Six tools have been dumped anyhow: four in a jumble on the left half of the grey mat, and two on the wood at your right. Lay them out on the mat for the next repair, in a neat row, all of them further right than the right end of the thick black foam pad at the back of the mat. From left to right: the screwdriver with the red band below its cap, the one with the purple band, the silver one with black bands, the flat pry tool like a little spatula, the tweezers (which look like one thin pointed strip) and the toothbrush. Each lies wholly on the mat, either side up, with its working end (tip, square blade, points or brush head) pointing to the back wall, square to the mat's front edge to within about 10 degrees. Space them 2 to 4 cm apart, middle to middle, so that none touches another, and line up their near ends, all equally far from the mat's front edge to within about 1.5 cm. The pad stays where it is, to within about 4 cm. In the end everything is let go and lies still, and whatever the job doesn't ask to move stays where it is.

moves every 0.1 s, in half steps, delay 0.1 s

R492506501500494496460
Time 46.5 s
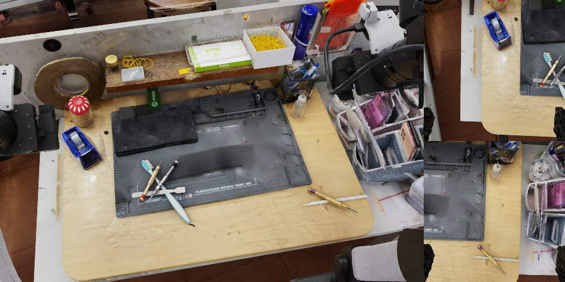C557 R560630363491587548598499520094 L421630334491589546598500519094

R484510499499488494460
R468522499497476488460
R454528500498466482475
R446534501500460478486
R446534503500456476500
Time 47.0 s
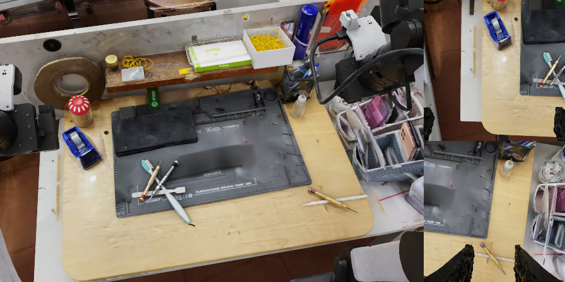C557 R552635363489590543593495535031 L421630334491589546598500519094

R448532505502456476500
R448532507504454476500
R447538509502454474500
R447542509500452474500
R447540509502452476500
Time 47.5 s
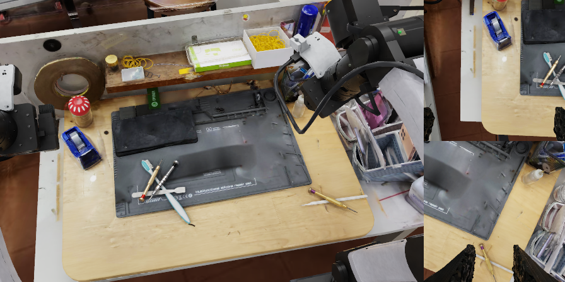C557 R541641362488591539579485559031 L421630334491589546598500519094

R447540509502452476500
R444540507502450478500
R443540509502450478500
R444542507500450478500
R444542505500450480500
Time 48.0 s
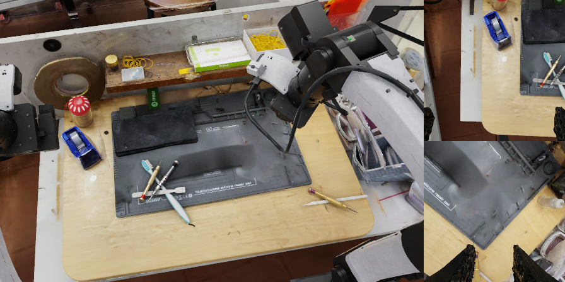C557 R529649362487593534554478581031 L421630334491589546598500519094

R442542505500448480500
R442542503500448480500
R440542503500448482500
R442542503502448482500
R442542503503446484500
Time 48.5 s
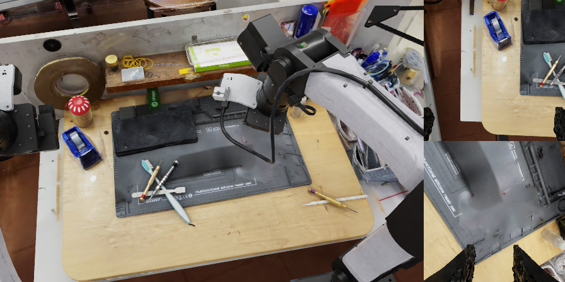C557 R516658362487595527520475595031 L421630334491589546598500519094

R442542501501446484500
R440544501501444484500
R438542500501444486500
R436536502501444488500
R432532504503444490500
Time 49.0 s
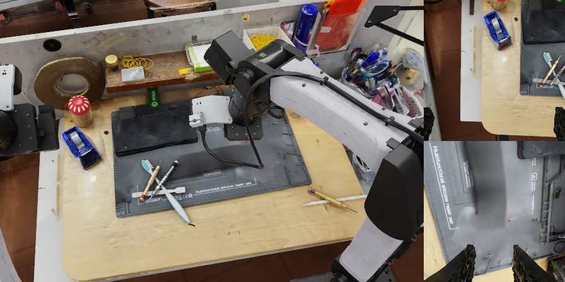C557 R505668362488597522485477596031 L421630334491589546598500519094

R430530504503444492500
R428528503501442494500
R428526503501442494500
R426528501500442496500
R425530497500440496500
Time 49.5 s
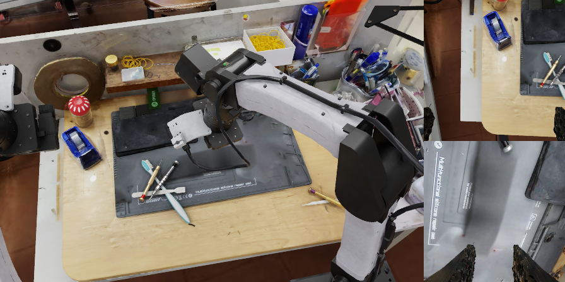C557 R493676363488598518454478586031 L421630334491589546598500519094

R425532495498440496500
R425534493498440496500
R427536493498440496500
R435538490498442498500
R443534491496448498500
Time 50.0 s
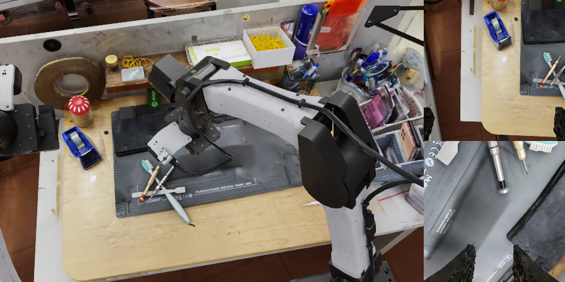C557 R481684363487598513427481565031 L421630334491589546598500519094

R457524490496460500500
R463522491496470500500
R471520489496478500500
R473520488496484500500
R479522490494488499500
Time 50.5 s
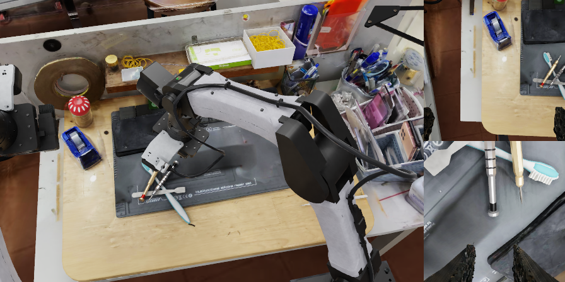C557 R476688364486598511417482553031 L421630334491589546598500519094

R483520489494492499500
R485518489492494497500
R489518487487494491500
R489518487482496484500
R496518480476496476500
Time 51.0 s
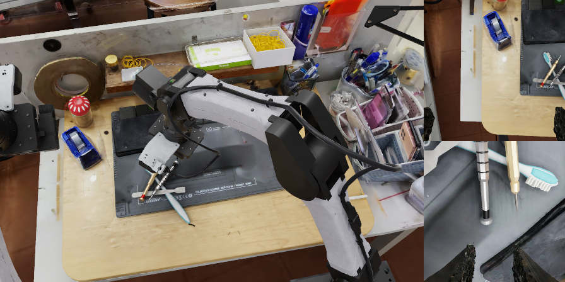C557 R473691365486599510416483551031 L421630334491589546598500519094

R509520471469496469500
R521516464471496472500
R528512459476496478500
R530508459480496484500
R521506466485496487500
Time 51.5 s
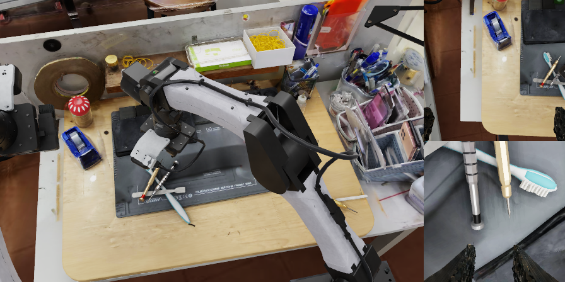C557 R472693366496600502415495552031 L421630334491589546598500519094

R515504470487496489500
R516504472487496491500
R512504475489496493500
R508506479491498495500
R505506486494498497500
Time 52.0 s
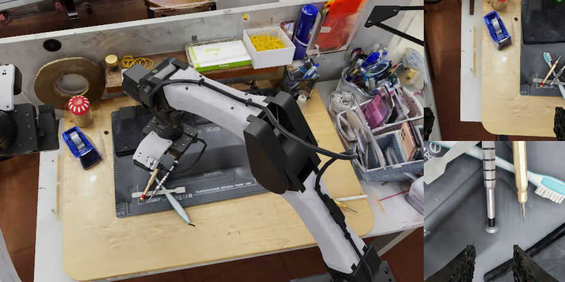C557 R473693364498600499414499551031 L421630334491589546598500519094

R503506492
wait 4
R496512498
R489526495498496500500
R489536493
R489544493498494502500
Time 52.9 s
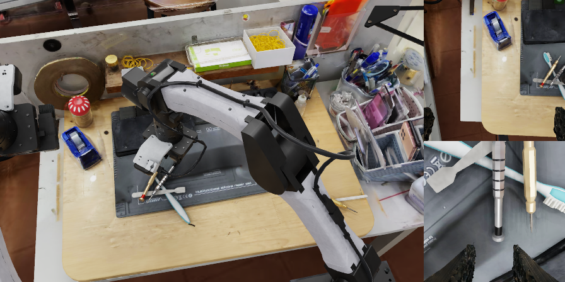C557 R474695362500600496413502550031 L421630334491589546598500519094

R492538497
R490532503
R489526507
R490524505
R494528503
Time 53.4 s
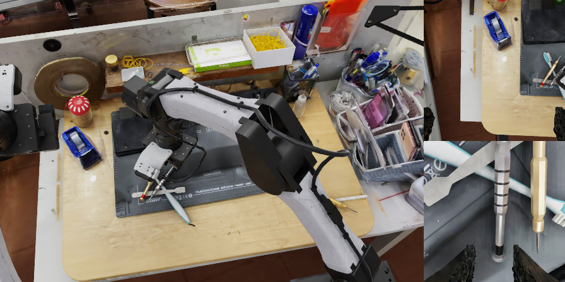C557 R473700360500600494412503548031 L421630334491589546598500519094

R494528503
R496526502
R496524502
R496520500
R494514503
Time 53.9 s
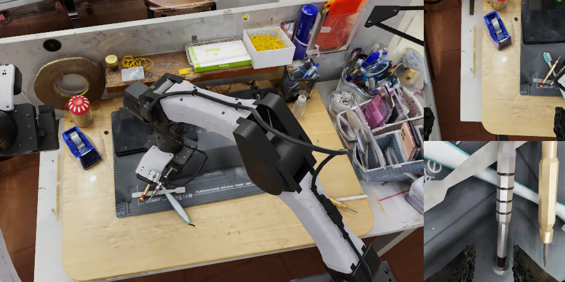C557 R474703360500600494412503548031 L421630334491589546598500519094

R492510505
R494508503
R496508502
R496508502
R496504500
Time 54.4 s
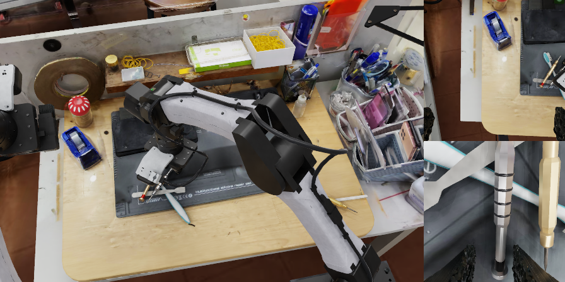C557 R473704360499600495412502548031 L421630334491589546598500519094

hold
hold
hold
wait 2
R502498500500500500495
R502498500500500500495
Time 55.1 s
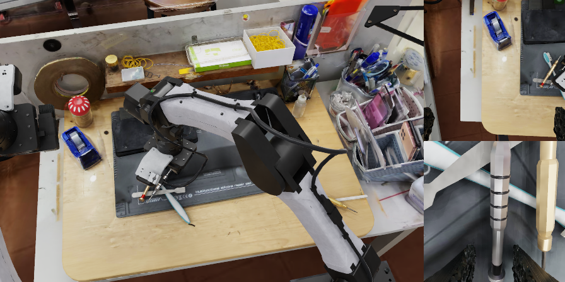C557 R473705360499600495412501548029 L421630334491589546598500519094

R500498500500500500490
R500496502500500500490
R500496502500500500490
R500496502500500500491
R500496502500500500493
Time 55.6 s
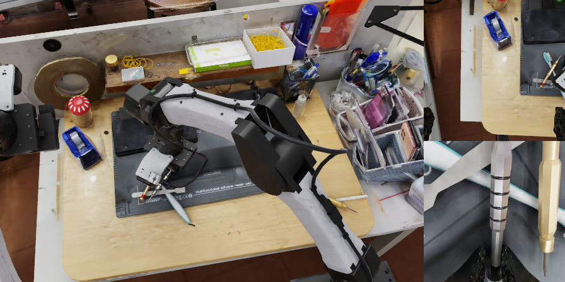C557 R473705360499600495412502548014 L421630334491589546598500519094

R500496502500500500495
R500496502500500500495
R500498502500500500495
R500484500500500500505
R500472502
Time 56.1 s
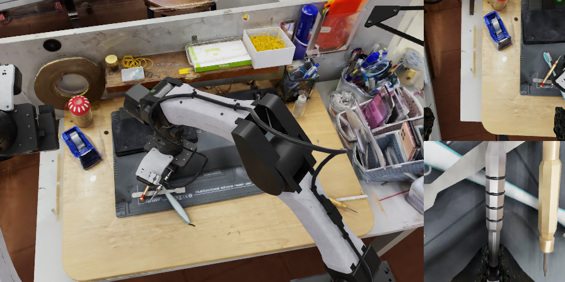C557 R473705360499600495412502548011 L421630334491589546598500519094

R500452502
R502438500
R506438497
R510444495
R511460493
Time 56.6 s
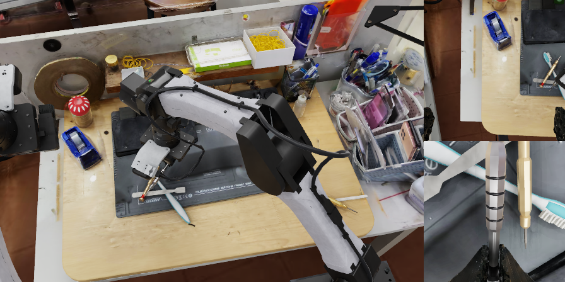C557 R471696361498600496412500547011 L421630334491589546598500519094

R511474493
R510484495
R506484497
R504484500
R504484500
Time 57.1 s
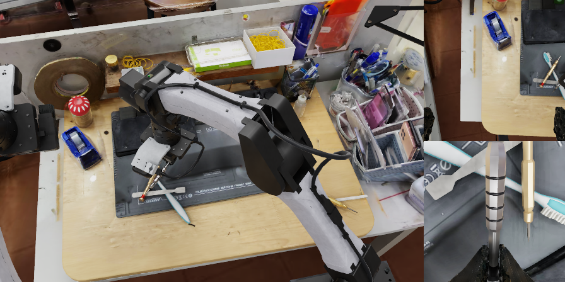C557 R472695361499600494412502547011 L421630334491589546598500519094

R502486500
R502488502
R500488502
R500488502
R498488502
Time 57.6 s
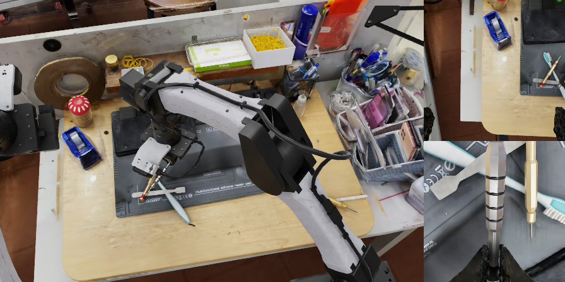C557 R473694360500600494412503547011 L421630334491589546598500519094

R498488504
R498490504
R500492502
R500494502
hold
hold
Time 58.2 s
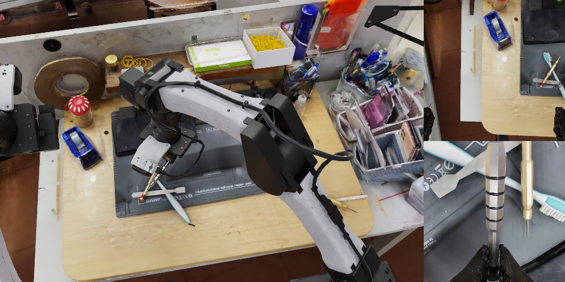C557 R472693360499600495412502547011 L421630334491589546598500519094

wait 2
R500502500500548498500
R502502500498594496500
R502502500497634494500
R502502500495654492500
R500502498495664492500
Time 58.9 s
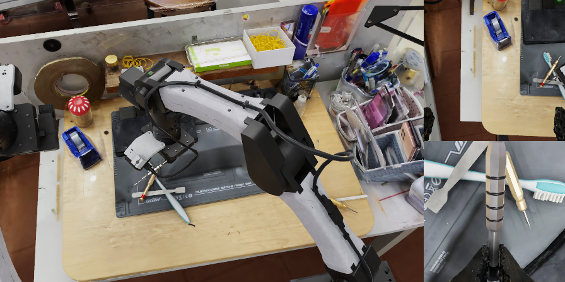C557 R472693360499600495444504583011 L421630334491589546598500519094

R500504500495670492500
R500504500495672492500
R500504500497674492500
R498504500497676492500
R498504500497676492500
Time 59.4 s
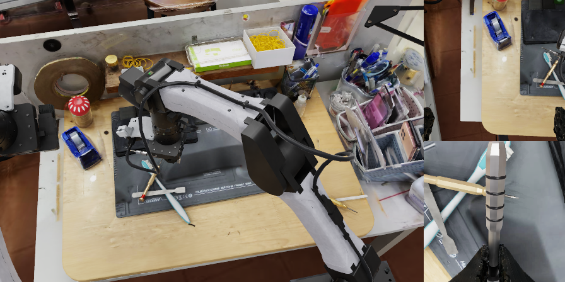C557 R473693360499600495530505595011 L421630334491589546598500519094

R518504498497634494500
R536504497498592496500
R562506492500562496500
R570506498504548500500
R567510506504538502500
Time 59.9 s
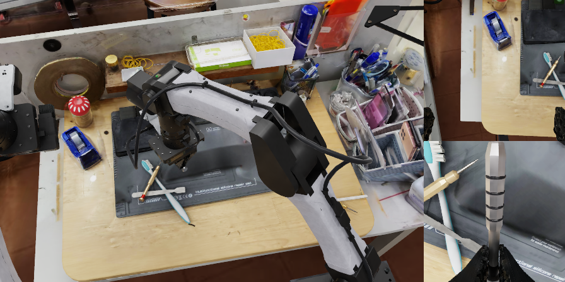C557 R482692356502600492583503555011 L421630334491589546598500519094

R567514510506536501500
R567516510506534501500
R575520503506532501500
R577520505506532501500
R579522505508532501500
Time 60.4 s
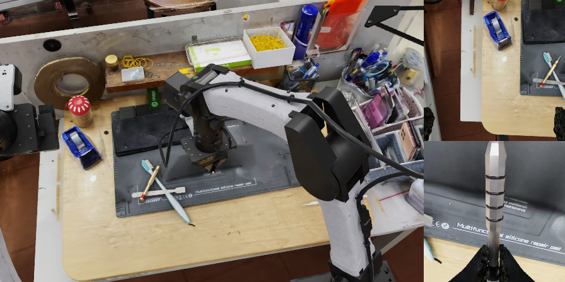C557 R497692354502600491591501540011 L421630334491589546598500519094

R563522508508528499500
R557530507508526499500
R547534508506524499500
R541534508506520499500
R529536513506518499500
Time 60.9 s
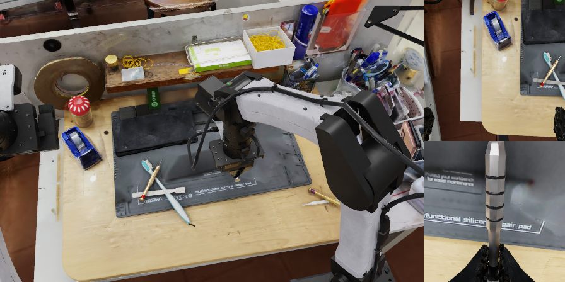C557 R511694351501600491597501526011 L421630334491589546598500519094

R519540514508514499500
R515538513506512499500
R513538513506510499500
R509534515506508499500
R507534513506506499500
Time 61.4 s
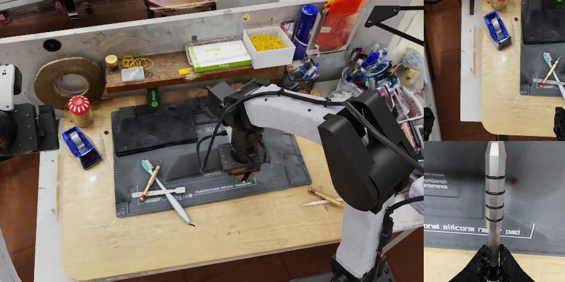C557 R513698351501600492597501523011 L421630334491589546598500519094

R505534512506506497500
R507536509504506498500
R507536509504506498500
R507538507504506496500
R509534507502506496500
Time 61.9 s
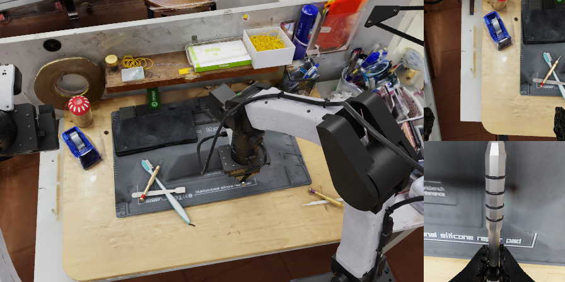C557 R513700352499600494597502523011 L421630334491589546598500519094

R509532507502506496500
R509530505502506496500
R511530505499506494500
R510530503499506494500
R510530503499506494500
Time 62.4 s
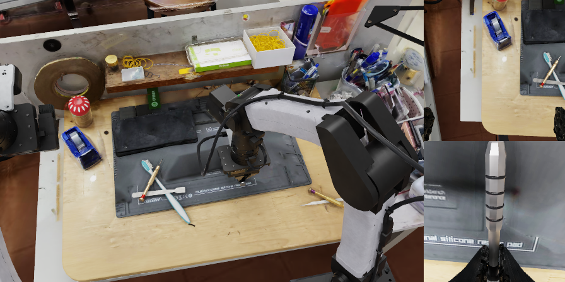C557 R512700352499600495597502523011 L421630334491589546598500519094

R510528503499506494500
R510524503499504494500
R506516503
R504508502
hold
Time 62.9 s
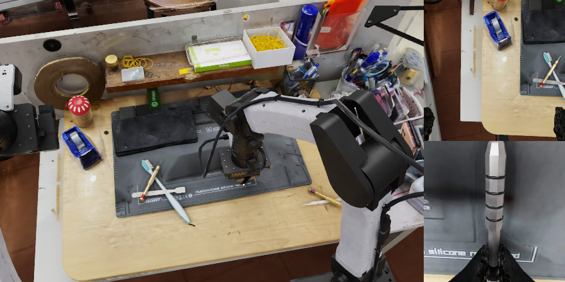C557 R514704353501600494598500520011 L421630334491589546598500519094

hold
hold
hold
R502500498498500500523
R502500498498500500523
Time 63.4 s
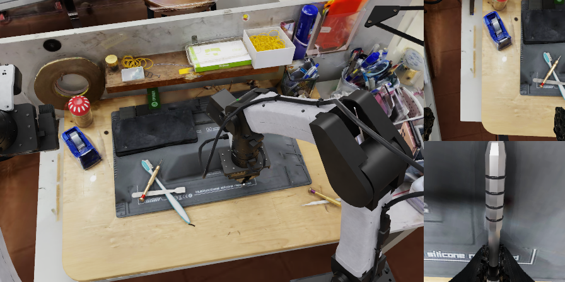C557 R514704353501600495598500520015 L421630334491589546598500519094

R502498498498500500513
hold
R500482498
R500464498
R506454497500514500500
R508444501502528500500
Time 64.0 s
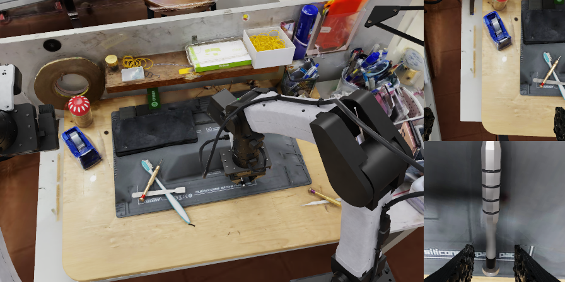C557 R514704352502600494598499519033 L421630334491589546598500519094

R518442498504544500500
R524440498506552501500
R532442497508556501500
R537452491508556499500
R545466482504558498500
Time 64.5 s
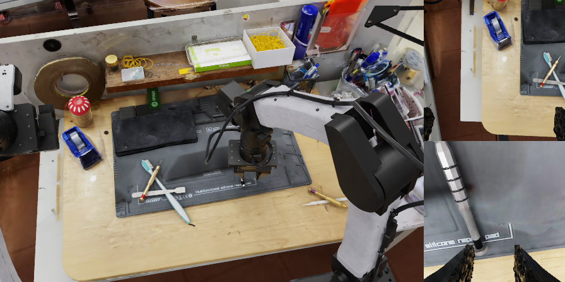C557 R519698353501600494599498490033 L421630334491589546598500519094

R548472478502558498500
R548474480504558498500
R547474482506558497500
R545476482506556497500
R545478482506556497500
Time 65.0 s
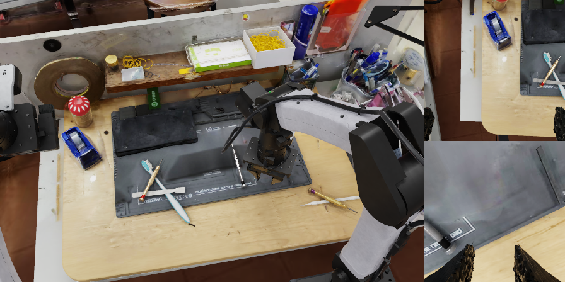C557 R527697349502600494591496459033 L421630334491589546598500519094

R545480484506558497500
R545480484506558497500
R543480486506558497500
R545482486506558497500
R545482484506556497500
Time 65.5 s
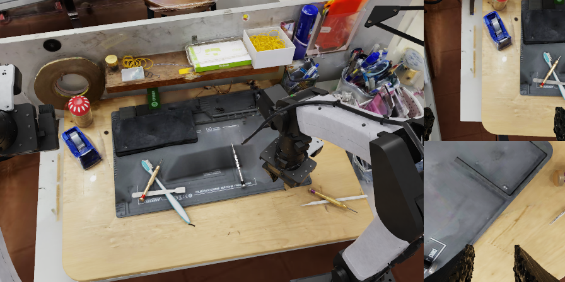C557 R537696346502600494568494427033 L421630334491589546598500519094

R545482484506556497500
R543482484506556497500
R545484484506556497500
R545484482506556495500
R545484482506556495500
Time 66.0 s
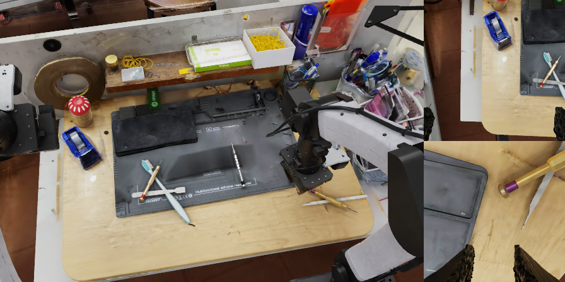C557 R545696344501600494541494409033 L421630334491589546598500519094

R545484482506556495500
R546486480506556495500
R546486480504556496500
R544486478504556496500
R544486478504556496500
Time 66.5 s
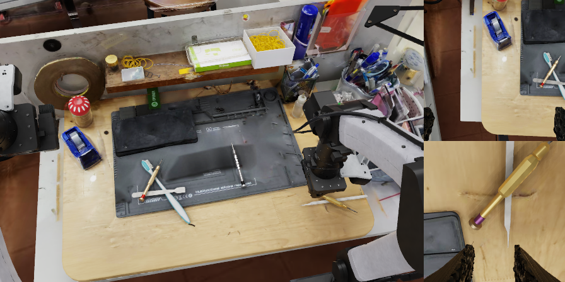C557 R554695342501600496503496400033 L421630334491589546598500519094

R544488476502554496500
R544488476502554496500
R540488476502550496500
R530488477502538498500
R524486480502532498500
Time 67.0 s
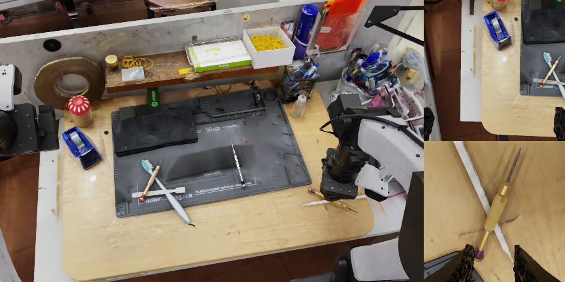C557 R562695340501600497473498404033 L421630334491589546598500519094

R520488480500526498500
R520488480500526498500
R518490480500524498500
R512488481500516498500
R513488483500516498500
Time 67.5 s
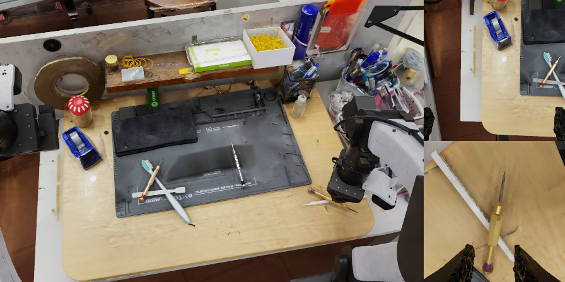C557 R566695339501600498456498410033 L421630334491589546598500519094

R514488483500518498500
R513490483500516498500
R507490483500510498500
R503490484
R503488486
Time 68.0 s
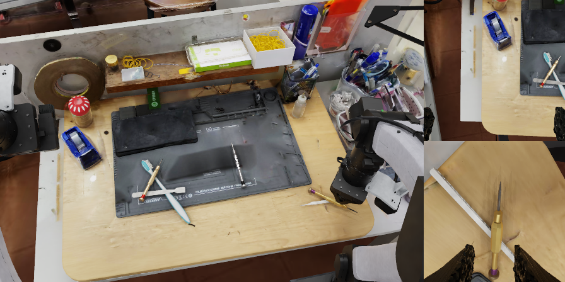C557 R568695339501600498449498414033 L421630334491589546598500519094

R503488486
R501490488
R501496490
R499500494
hold
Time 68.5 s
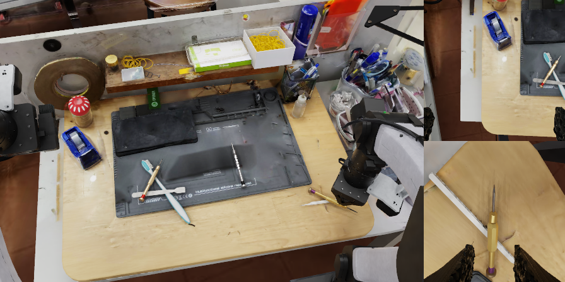C557 R568694337502600498448499415033 L421630334491589546598500519094

hold
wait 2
R499514508
R499526514502500504500
R499524516
R498530522506500503500
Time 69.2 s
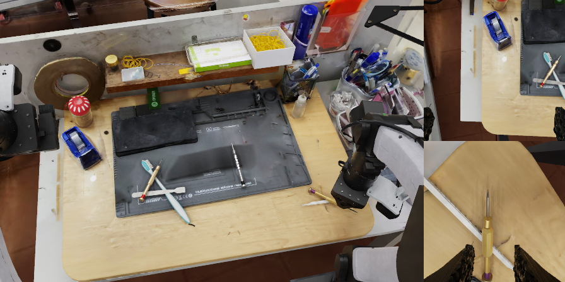C557 R568695336502600496448498415033 L421630334491589546598500519094

R498532524509500505500
R496530520507500505500
R496526522507500505500
R494522525507498505500
R494522521507498505500
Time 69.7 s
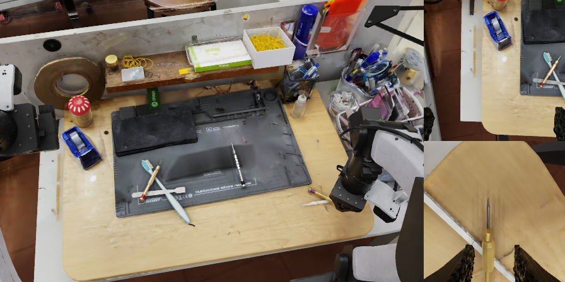C557 R568699336502600497447498415033 L421630334491589546598500519094

R494522519505498506500
R493522517505498506500
R493520515505498506500
R493518511505498506500
R493514513505498506500
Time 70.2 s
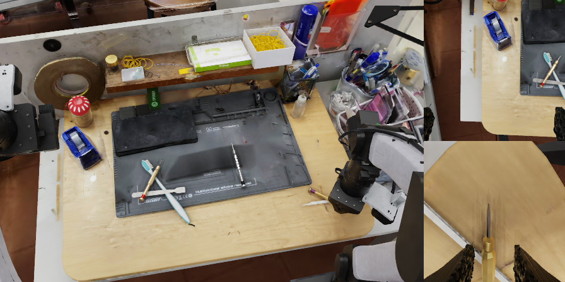C557 R568703336502600497447498415033 L421630334491589546598500519094

R493510515507498505500
R493508517507498505500
R493506517505498506500
R493504517507498505500
R493504517507498505500
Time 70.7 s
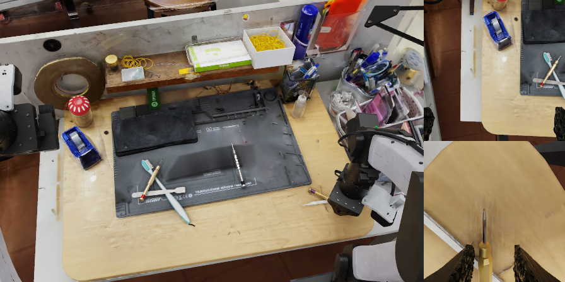C557 R568703336502600497447499415033 L421630334491589546598500519094

R493504515505498506500
R495504509
R496504504
R500500502
R500500502
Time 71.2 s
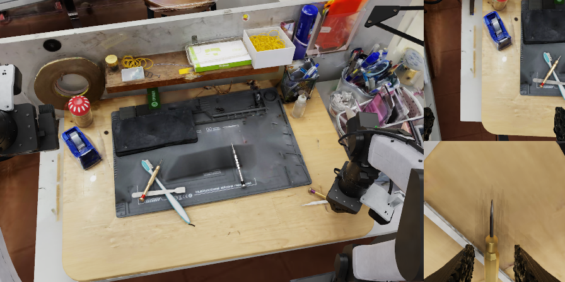C557 R567704337499600499447499415033 L421630334491589546598500519094

hold
hold
hold
hold
R500498500500500498495
R500498500500500498495
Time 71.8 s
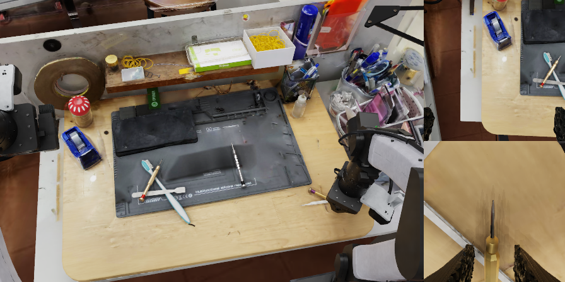C557 R568704337499600499447499415031 L421630334491589546598500519094

R500498500500500498490
R502498500500500498490
R502498500500502498490
R502498500500502498490
R502498500500500498492
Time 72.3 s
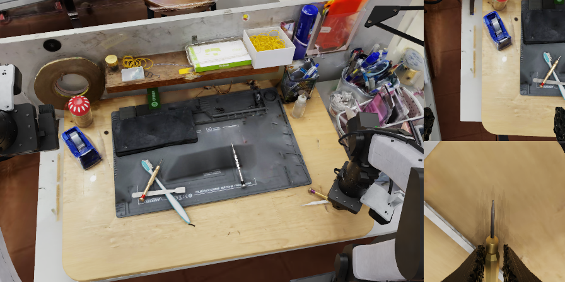C557 R568704337499600499447499415015 L421630334491589546598500519094

R502498500500500498494
R502498500500502500495
R502498500500502500495
R502498500500500500495
R500486500500500500505
